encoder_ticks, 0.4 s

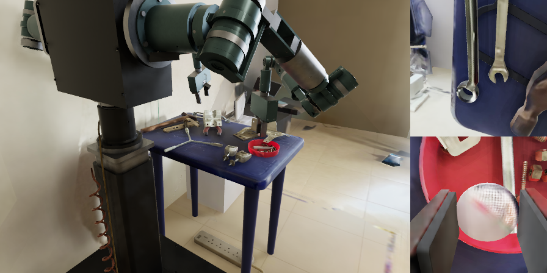R joints -40 69 43 -79 47 104 79, 505 -245 79, 0 -1 -100, -65 -76 0, 28. L joints 19 99 -33 -39 -38 85 43, 679 182 126, 27 4 -96, -96 -10 -28, 79. Camera -451 -650 488, 75 54 -39, 58 -81 0
1595,2836,2537,1147,2587,3228,2947,28,2265,3177,1674,1600,1610,3017,2541,79

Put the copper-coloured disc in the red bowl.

1589,2829,2536,1144,2587,3220,2943,0,2265,3177,1674,1600,1610,3017,2541,80
